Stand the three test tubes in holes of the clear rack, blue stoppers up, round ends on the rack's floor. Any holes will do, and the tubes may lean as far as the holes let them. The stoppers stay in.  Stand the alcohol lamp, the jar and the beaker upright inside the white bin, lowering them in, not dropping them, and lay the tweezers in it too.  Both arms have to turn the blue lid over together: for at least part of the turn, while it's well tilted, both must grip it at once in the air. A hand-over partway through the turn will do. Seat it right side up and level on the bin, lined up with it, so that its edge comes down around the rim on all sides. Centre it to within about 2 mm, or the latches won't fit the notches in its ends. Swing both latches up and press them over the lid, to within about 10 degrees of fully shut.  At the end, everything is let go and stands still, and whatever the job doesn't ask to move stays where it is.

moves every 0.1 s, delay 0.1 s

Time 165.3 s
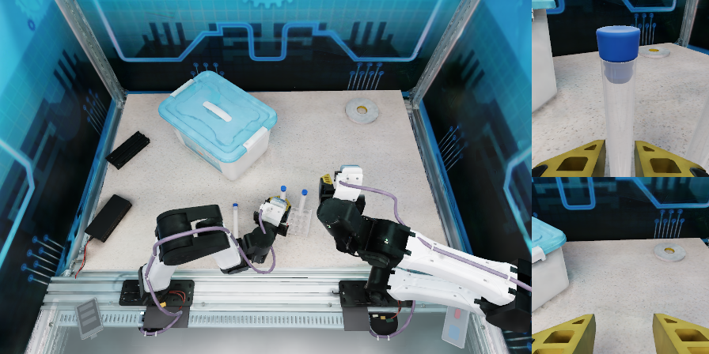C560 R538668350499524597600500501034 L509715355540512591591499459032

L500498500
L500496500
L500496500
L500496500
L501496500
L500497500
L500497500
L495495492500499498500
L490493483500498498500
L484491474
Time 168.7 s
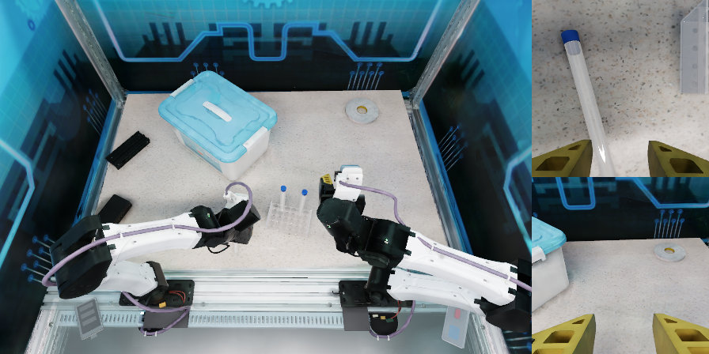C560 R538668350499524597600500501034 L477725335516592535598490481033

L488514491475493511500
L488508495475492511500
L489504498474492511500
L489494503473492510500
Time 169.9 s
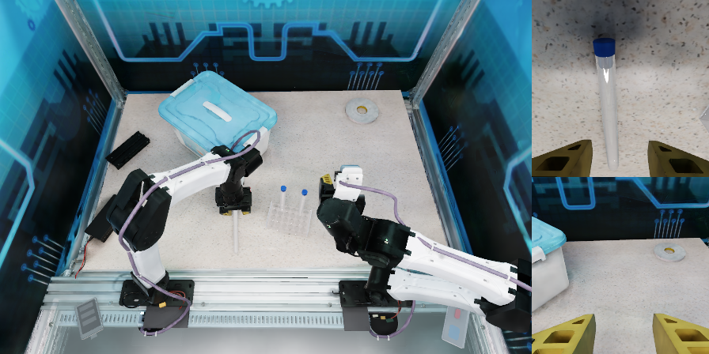C560 R538668350499524597600500501034 L475724347504599486600497506033

L492508494491499503500
L492509496492499503500
L493508496493499503500
L495505495494500503500
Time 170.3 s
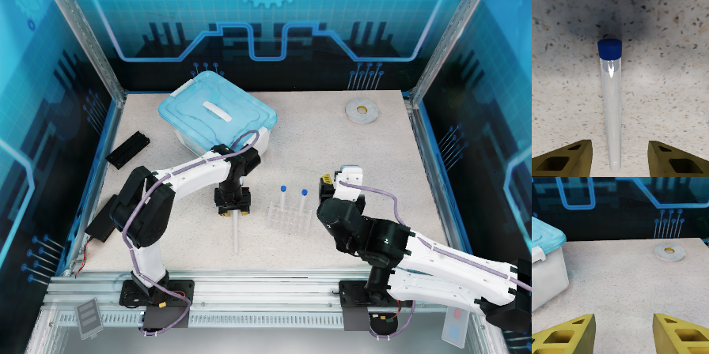C560 R538668350499524597600500501034 L474726347504598482600497508033

L495503495495500502500
L496502495495500502500
L496502495495500503500
L495502495495500503500
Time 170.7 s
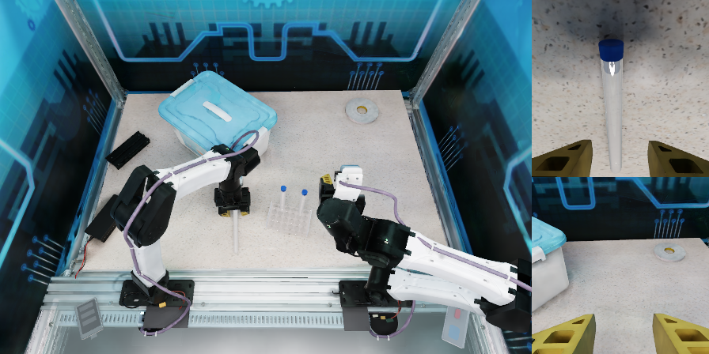C560 R538668350499524597600500501034 L474726347504598482600497508033

L495502495496500503500
L495500495496500502500
L497499496
L498499497
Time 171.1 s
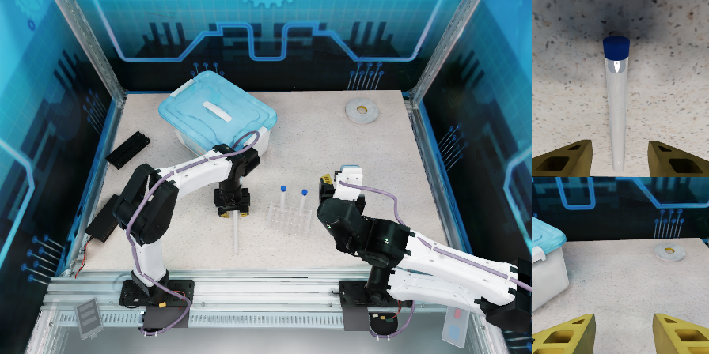C560 R538668350499524597600500501034 L473727346503598478600499508033

hold
hold
hold
hold
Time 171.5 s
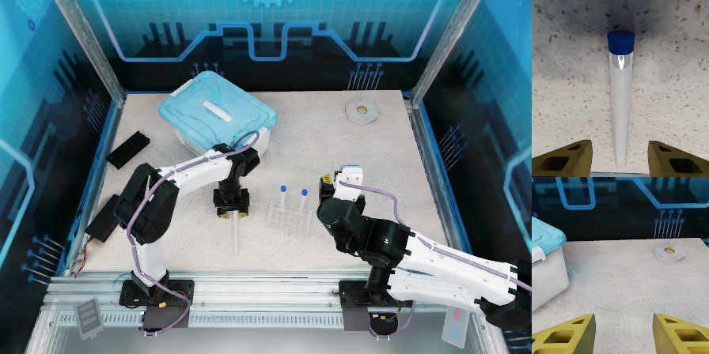C560 R538668350499524597600500501034 L472727346502597477600500508033

hold
L502508498
L502514496
L503517495
L502520495
L503520496
L504518497501500499500
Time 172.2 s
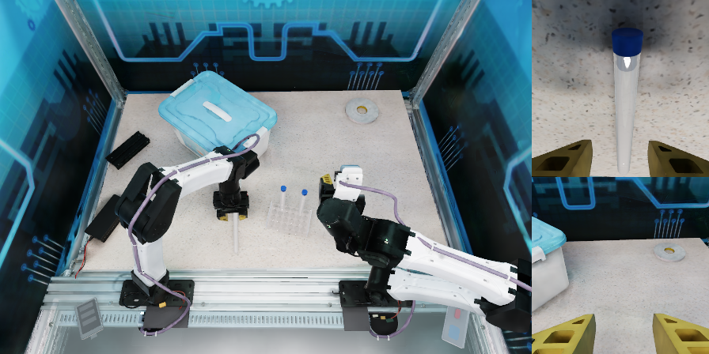C560 R538668350499524597600500501034 L471730344501597476600501508033

L504517497
L504516497
L503517496
L504516496
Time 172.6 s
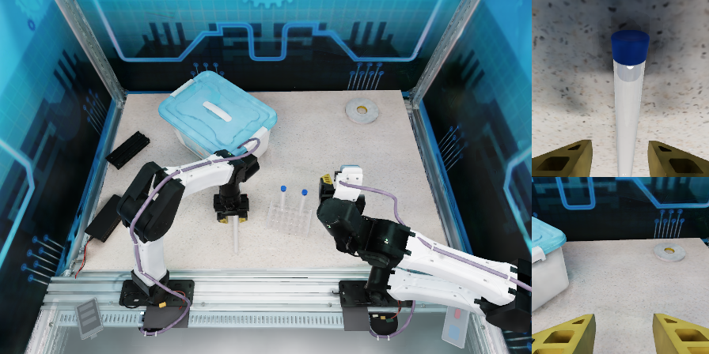C560 R538668350499524597600500501034 L471733344501597475600501507033

L504514497
L504510498
L504508498
L504508498
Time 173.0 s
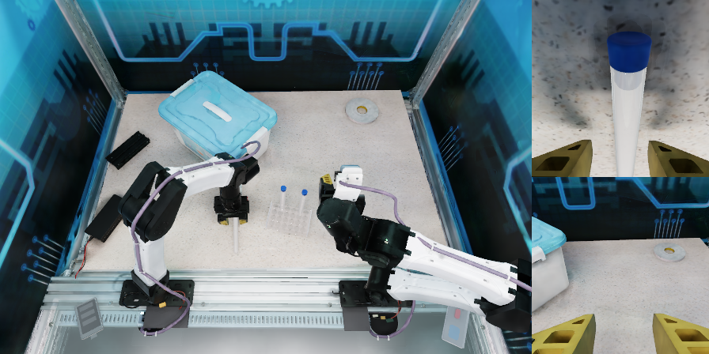C560 R538668350499524597600500501034 L472735343501597476600501507033

L503507498
L503507497
L502506498
L502504499
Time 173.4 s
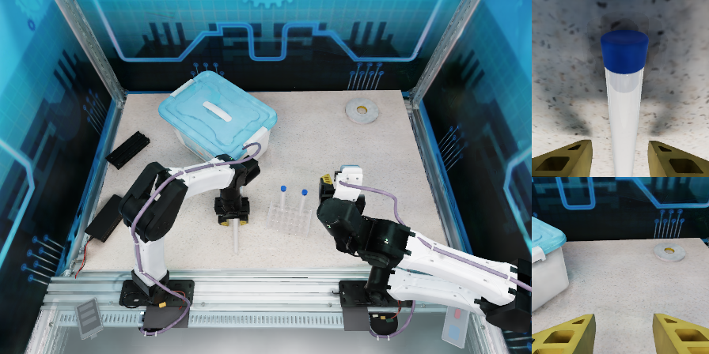C560 R538668350499524597600500501034 L472736343501597476600500507033

L501502501
hold
hold
hold
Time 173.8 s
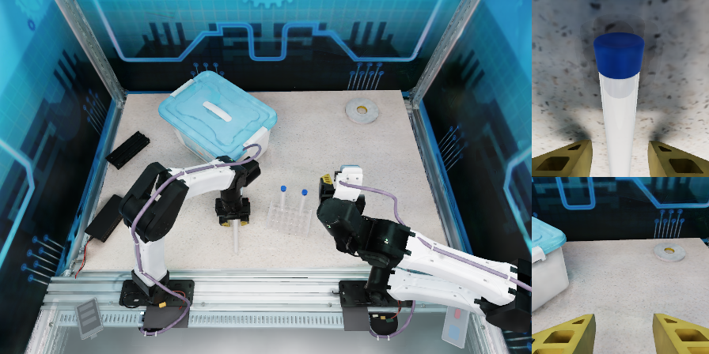C560 R538668350499524597600500501034 L473737343502597477600500508033

hold
L499500499499501501467
L500500500499501501467
L500499500499501501486
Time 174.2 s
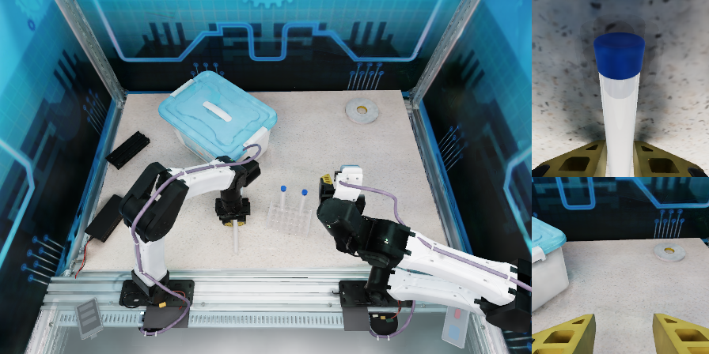C560 R538668350499524597600500501034 L473737343502597477600500508013

L500499500500501501487
L500499500500501501487
L500499500500500501487
L498483498499500501490
L496466496
L499457498500500500490
L502452500502501498490
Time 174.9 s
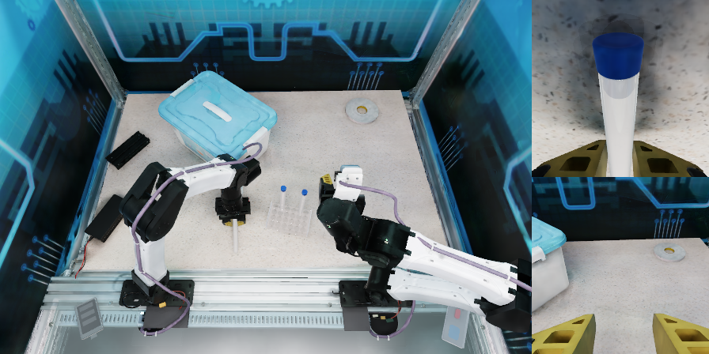C560 R538668350499524597600500501034 L472733343500597475600502508013

L510458498507504492490
L518466495511508488490
L524478489514512484490
L528488485515515481490
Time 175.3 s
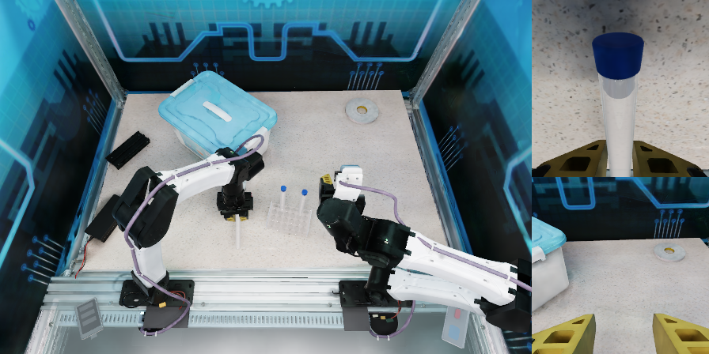C560 R538668350499524597600500501034 L477725341505598481600495502013

L529493487517516479490
L532490492519516477490
L534482500521516476490
L534475505523516476490
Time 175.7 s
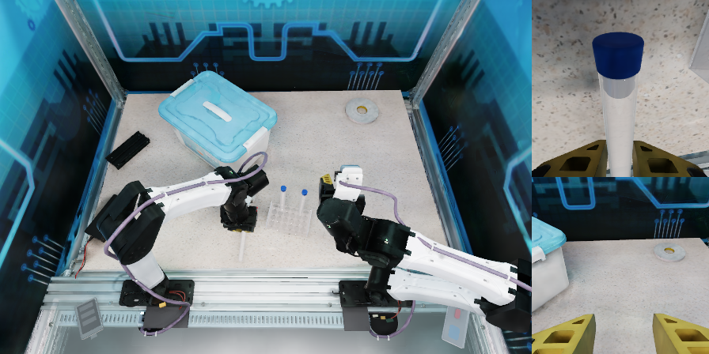C560 R538668350499524597600500501034 L482726333515598489597484485013

L534469509524515477490
L533465512525515477490
L533461515527514478490
L531458518529512478490
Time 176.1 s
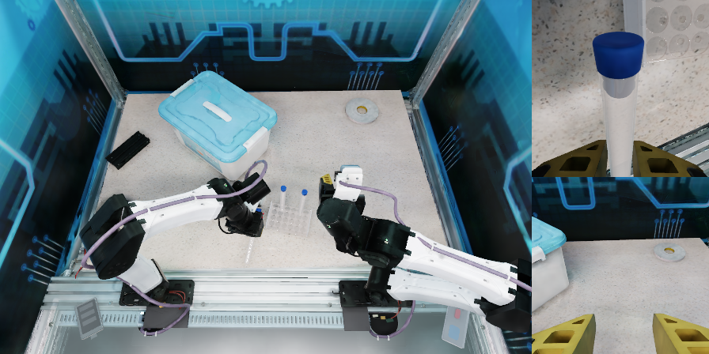C560 R538668350499524597600500501034 L489721332530595500590472467013

L532455520530511478490
L532453521531510478490
L533452522532510478490
L534452521533509477490
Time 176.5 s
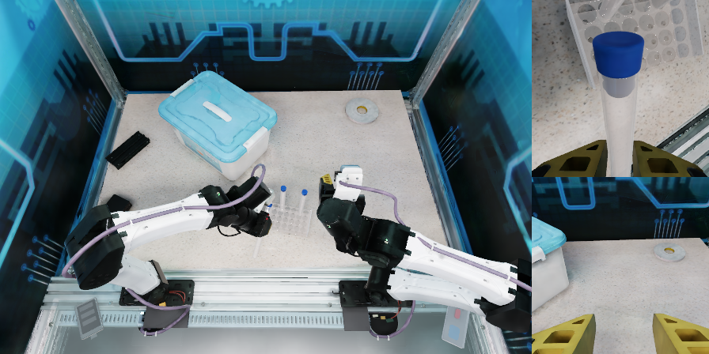C560 R538668350499524597600500501034 L496713333544589515581468451013

L534452519533509477490
L534451518533508476490
L534450517533508476490
L534447517533507475490
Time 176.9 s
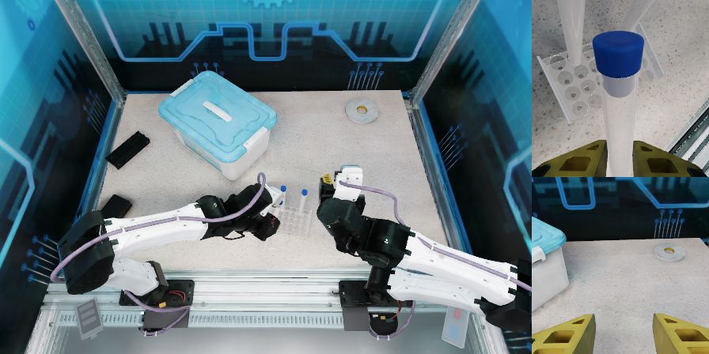C560 R538668350499524597600500501034 L503709334556578527571471436013

L534445516533507475490
L533442516533507474490
L531440516533506473490
L530438515533506473490
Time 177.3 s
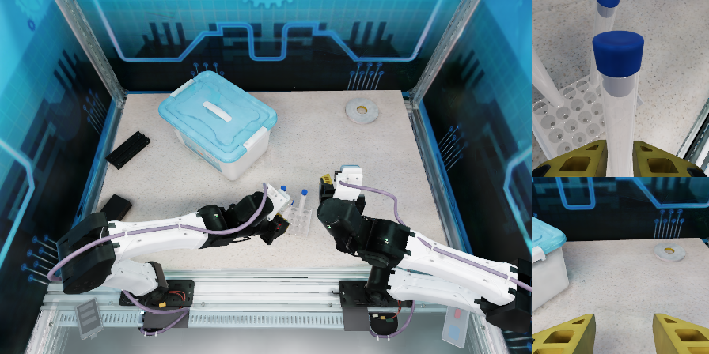C560 R538668350499524597600500501034 L511706335568565535561478424013

L528438514534505473490
L526438513534504474490
L522447512532503475490
L518456511530502477490
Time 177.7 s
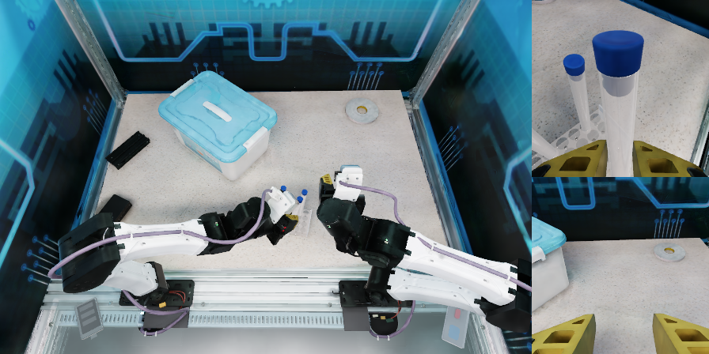C560 R538668350499524597600500501034 L517699336579545542552489415013

L512472510524500480490
L508480508518499482490
L505479508514498483490
L504476508512498483490
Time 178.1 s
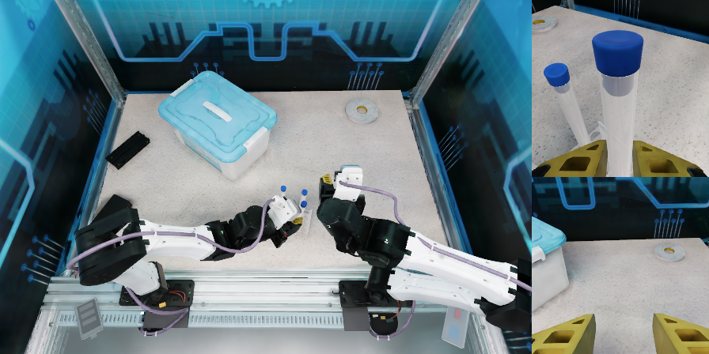C560 R538668350499524597600500501034 L519706336581538544549497413013

L504473507511498483490
L503475507510498484490
L502474506509498485490
L502473506508498486490
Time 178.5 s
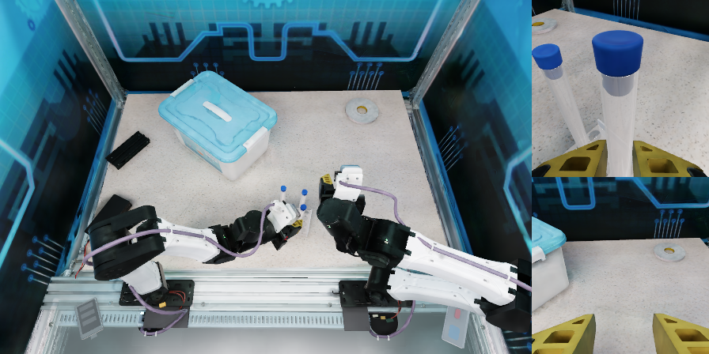C560 R538668350499524597600500501034 L520708337583534545548498413013

L501476506508498488490
L500479506507498489490
L499482505507498490490
L498485505506498491490
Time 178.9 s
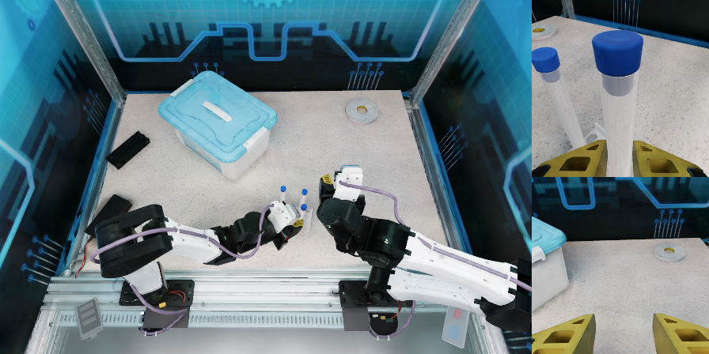C560 R538668350499524597600500501034 L521708337584530545548497412013

L498485505506498492490
L497485505505498493490
L496485504505498494490
L496485504505498494490
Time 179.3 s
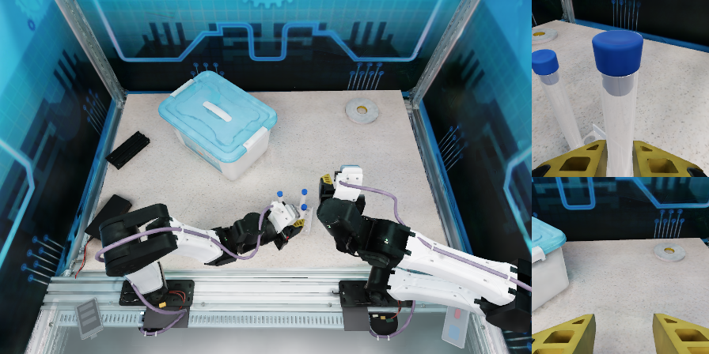C560 R538668350499524597600500501034 L521708337584529545548497412013

L496485504505498494490
L496485504505498494490
L497485505505498494490
L499485505504498495490
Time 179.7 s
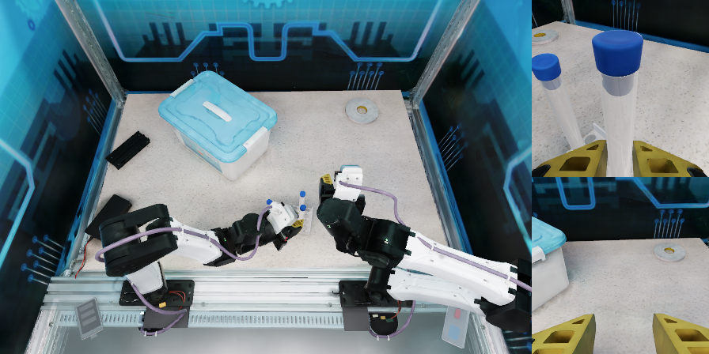C560 R538668350499524597600500501034 L520708337585527546548498412013

L500486504503498495490
L501486503503498495490
L501487502502499495490
L501490501501500496490
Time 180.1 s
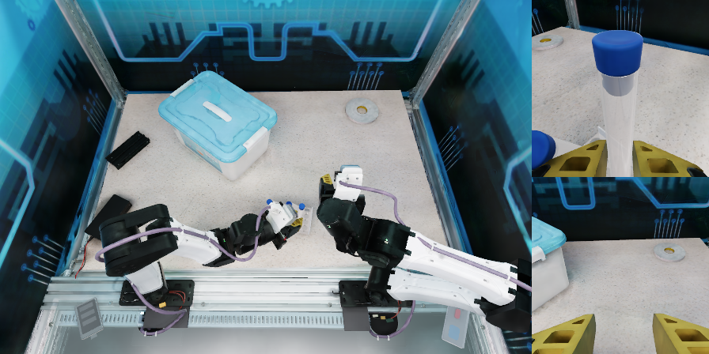C560 R538668350499524597600500501034 L520706338584524548550499413013

L501493500
L501496499
L501497498
L501498499
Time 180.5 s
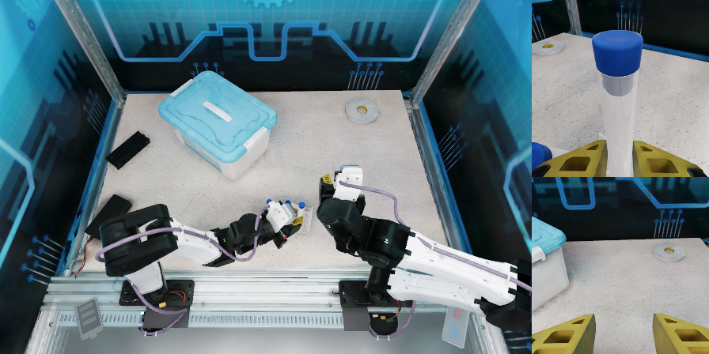C560 R538668350499524597600500501034 L520705338585522548550499413013

L501498499
L501498499
L501498499
L501498499
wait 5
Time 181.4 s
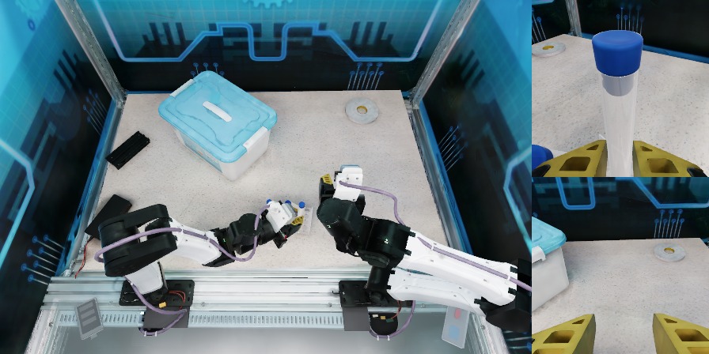C560 R538668350499524597600500501034 L520705338585522548550499413013

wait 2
L500498502500496500490
L499494504499492500490
L499493506499486500490
L500493506499481501490
L501496508499478501490
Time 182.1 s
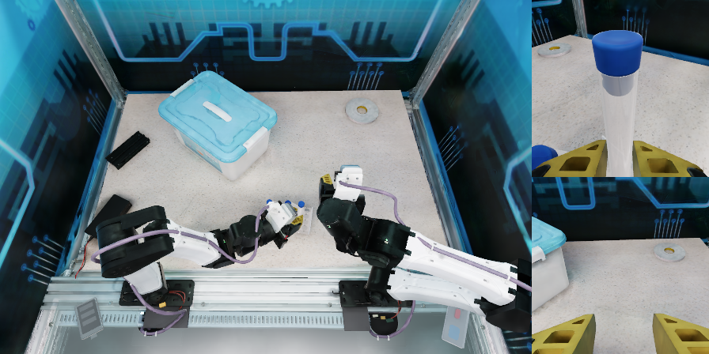C560 R538668350499524597600500501034 L521703338581521554556499417013

L499501510498476501490
L497507512498476502490
L497514511498477503490
L498521510498481504490
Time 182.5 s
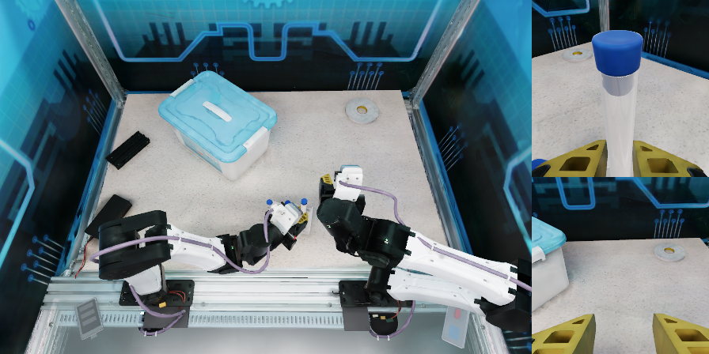C560 R538668350499524597600500501034 L522698338571518568570496428013

L497525508498485505490
L497522507499490505490
L498517505499493504490
L500513504499495504490
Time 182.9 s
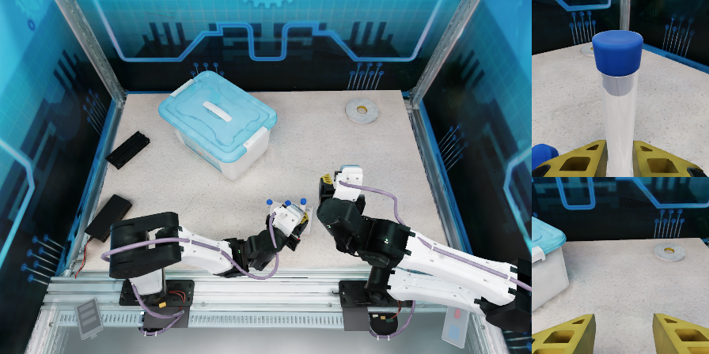C560 R538668350499524597600500501034 L521702340564519574576497435013

L501512503499496503490
L502512502499497504490
L501513501499497504490
L501511501499498504490
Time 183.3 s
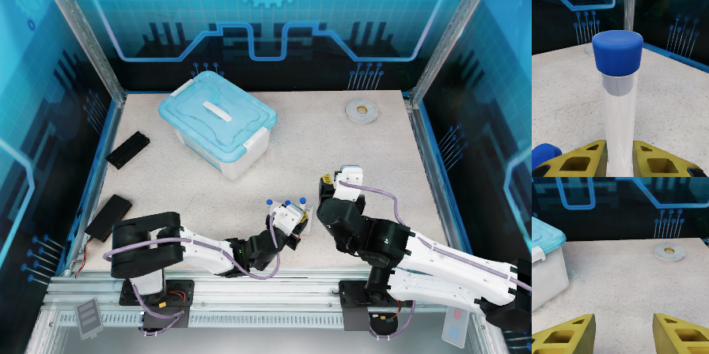C560 R538668350499524597600500501034 L522702340562520576577497437013

L500509501499499503490
L499505501
L500503500
L500501500
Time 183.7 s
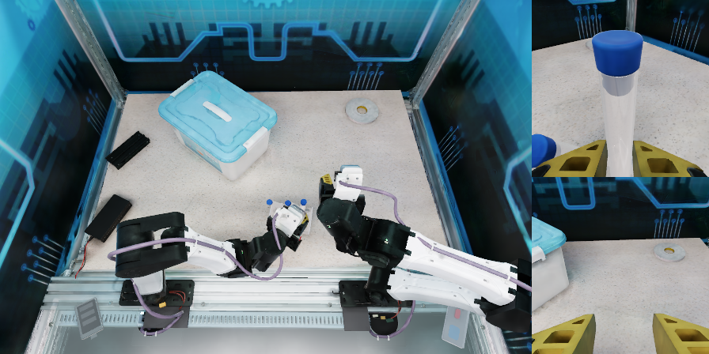C560 R538668350499524597600500501034 L521704340561522576578498438013

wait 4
L499502500500500501490
L499504500
L499505500
L499507500
L499506500
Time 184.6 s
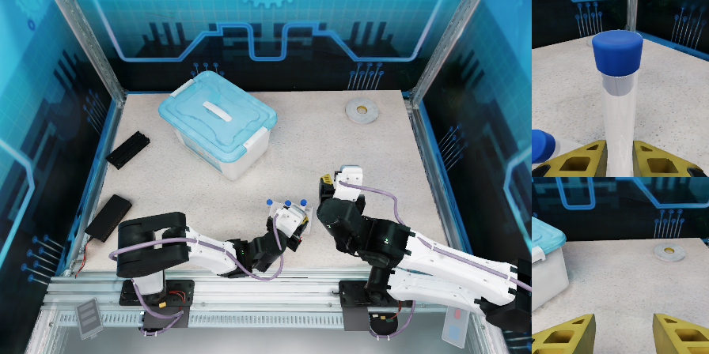C560 R538668350499524597600500501034 L521706340561523576578499438013

L499506500
L499504500
L499502500
L499501500
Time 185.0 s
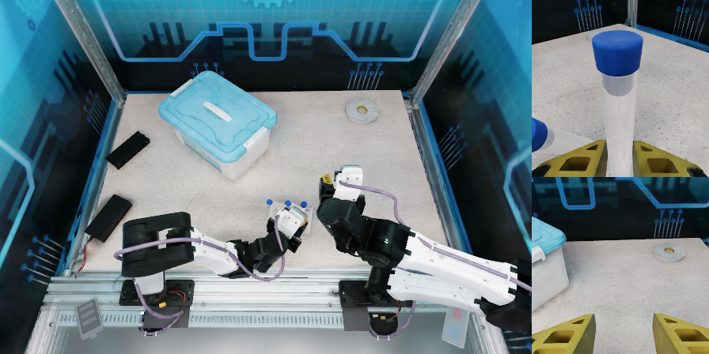C560 R538668350499524597600500501034 L521709340560525576578501438013

L499500500501500497490
L498501500501500497490
L498501500501500497490
L497503500501500497490
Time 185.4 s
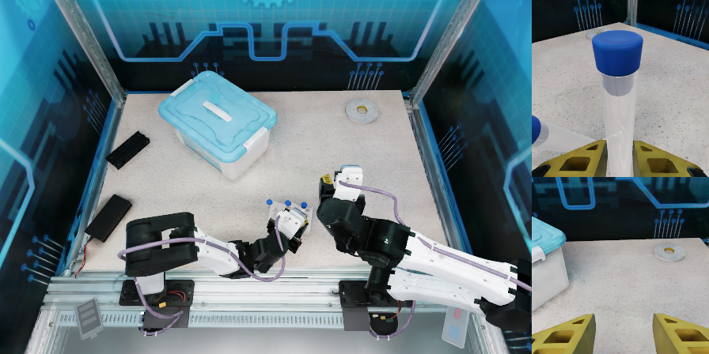C560 R538668350499524597600500501034 L522710340560525576578501438013

L496504500501500497490
L495506501
L493507502
L492506502
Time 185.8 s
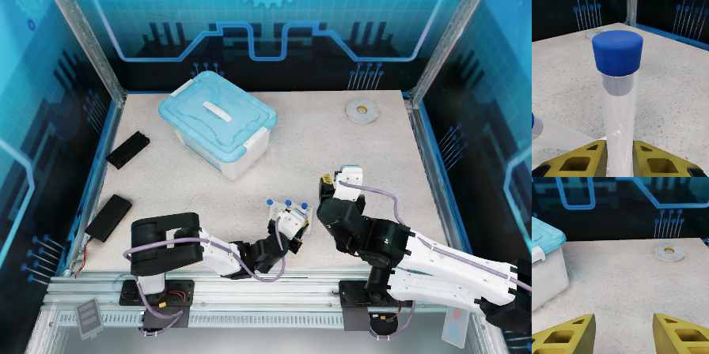C560 R538668350499524597600500501034 L522712340561524576578500438013

L491506501
L492506500
L492508500
L493509500
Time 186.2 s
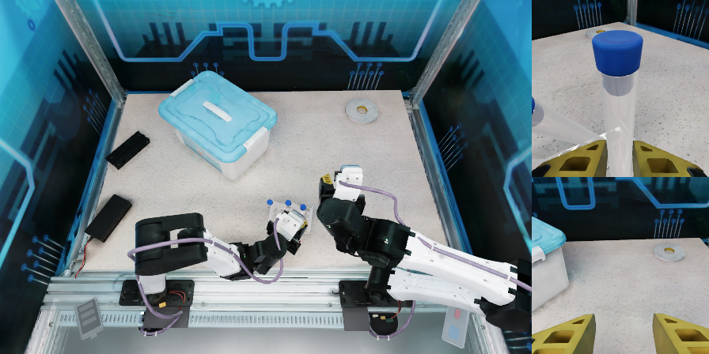C560 R538668350499524597600500501034 L521714340561524576578500438013

L493506500
L494503500
L493503500
L494503500
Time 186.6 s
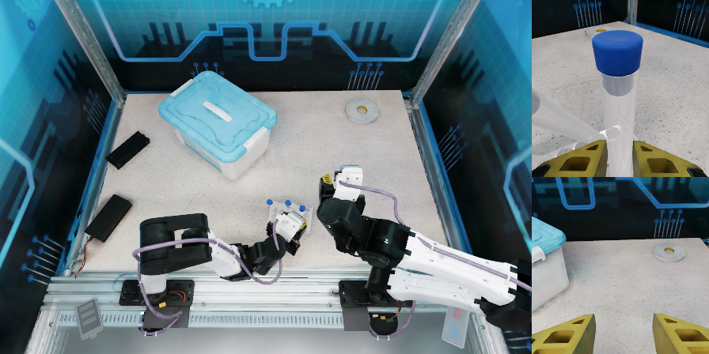C560 R538668350499524597600500501034 L521714340561523576578499438013

L494503500
L494503500
L495503501
L496503501
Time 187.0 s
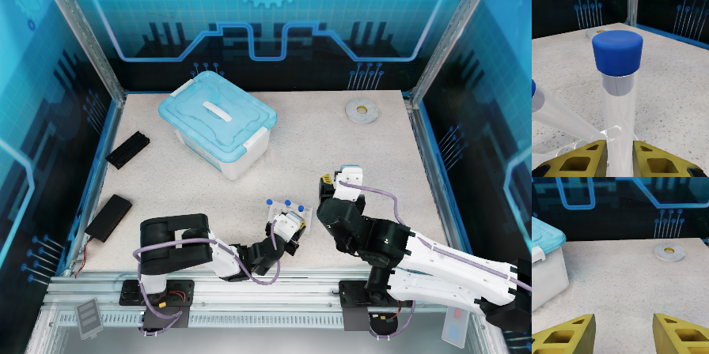C560 R538668350499524597600500501034 L520714340561522576578498438013

L498502501
L499502501
L499503500
L499503500
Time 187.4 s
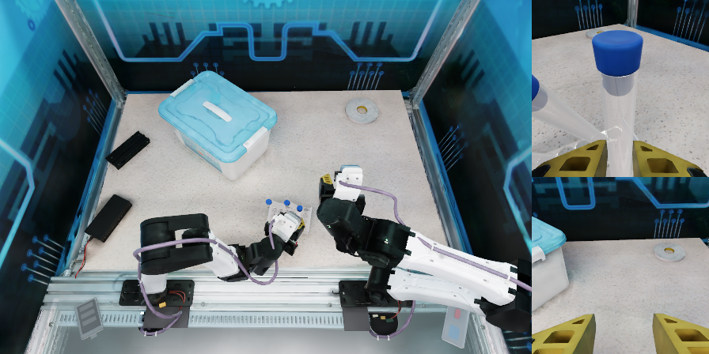C560 R538668350499524597600500501034 L520714340561521576578497438013

L499503500
L499502500
L499502500
L499502500
L499502500
L499502500
L499502500
L499502500
L499502500
L499502500
L499502500
L499502500
L499502500
L499502500500500501518
L499502500500500501518
L499502500500500501515
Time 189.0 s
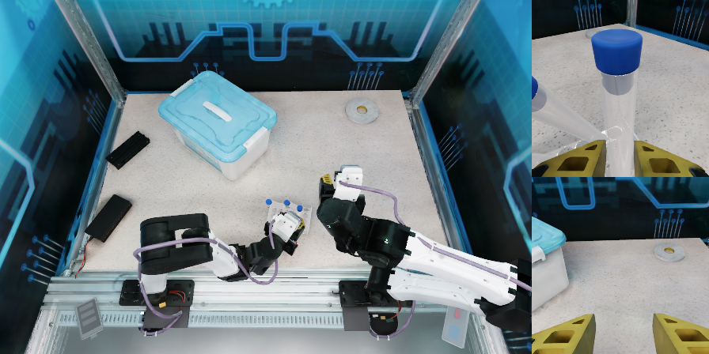C560 R538668350499524597600500501034 L519716340561524576578500437029

L503495500
L505492499500500496500
L505492499500500496500
L505492500500500496500
L505492500500500496500
L505492500500500496500
L505493500500500497500
L498491492500499497500
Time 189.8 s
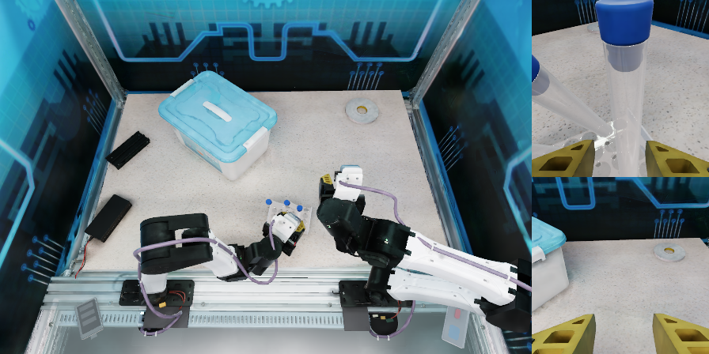C560 R538668350499524597600500501034 L519716341561524576578501437030

L490490485500498498500
L481486476
L472481470500497500500
L474486480500496501500
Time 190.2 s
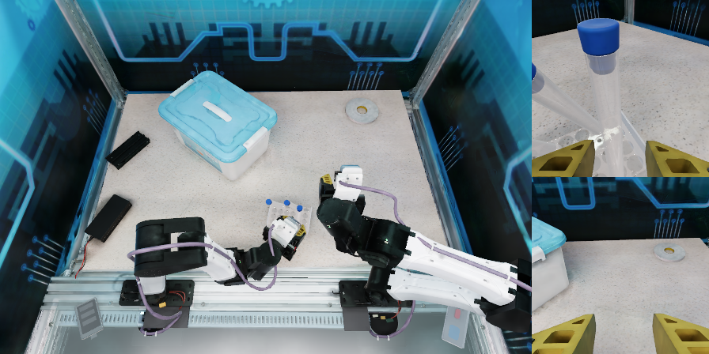C560 R538668350499524597600500501034 L517712334563522575577500436030

L472485482499496502500
L470486480499496504500
L467488477499496505500
L470490478500497504500
